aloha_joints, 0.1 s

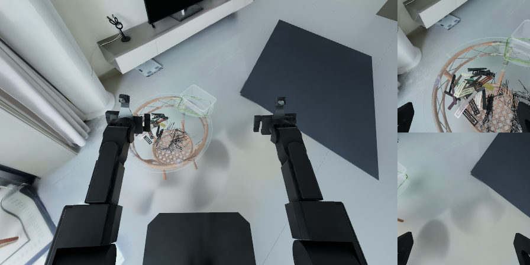R joints -5 8 -1 -85 0 0 34, 604 -275 279, 83 -10 -54, -3 -99 14, 99. L joints 5 -8 1 87 0 -1 -34, 605 265 289, 85 7 -52, 1 -99 -13, 99. Torso joints 40. Base. Camera 224 25 801, 51 -2 -86, -1 -100 2
[0.088, -0.133, 0.013, 1.514, -0.002, -0.019, -0.585, 0.99, -0.093, 0.137, -0.017, -1.484, 0.005, 0.003, 0.588, 0.99, 0.040, 0.000, 0.000, 0.000]

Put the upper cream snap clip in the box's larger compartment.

[0.088, -0.133, 0.013, 1.514, -0.002, -0.019, -0.586, 0.99, -0.093, 0.137, -0.017, -1.484, 0.005, 0.003, 0.588, 0.99, 0.040, 0.010, -0.003, 0.000]
